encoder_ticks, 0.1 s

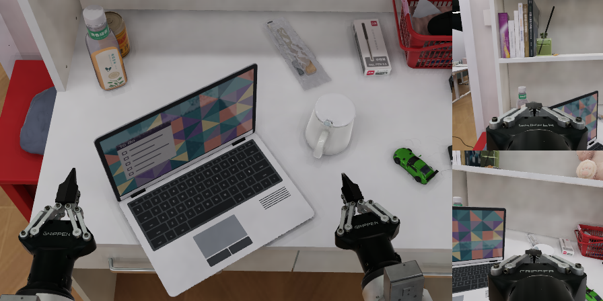R joints -98 71 21 132 6 -22 9, 443 -181 200, 97 11 -23, 13 -99 11, 0. L joints 107 -73 -32 -142 -14 19 -10, 429 211 287, 99 -8 -10, -9 -100 -3, 0. Camera 55 26 960, 51 -3 -86, -6 -100 0
929,2860,2285,3551,2112,1801,2156,0,3264,1221,1682,432,1889,2261,1937,0

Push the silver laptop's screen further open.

973,2857,2250,3526,2120,1747,2151,0,3235,1235,1739,446,1893,2279,1889,0
